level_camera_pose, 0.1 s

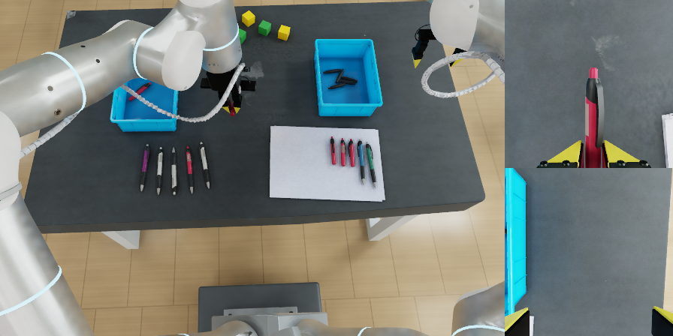R 468 782 616, 0 100 0, 100 0 4, 85. L -39 879 538, 13 99 -1, 98 -13 -14, 10. Camera 967, 1 92 38, 100 -1 0
R617696404500600500600500504085 L490720384513599499598487486010

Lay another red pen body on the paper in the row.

L508722376516599498598484488000
